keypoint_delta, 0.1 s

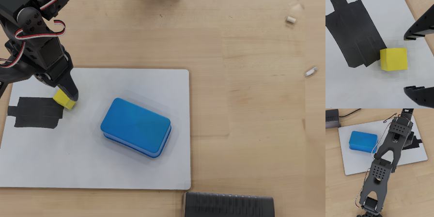R -157 386 161, -10 99 -11, -85 -3 52, 40. Camera 446, 0 95 31, 100 0 0

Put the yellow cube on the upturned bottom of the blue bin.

R499514497506501502498501506
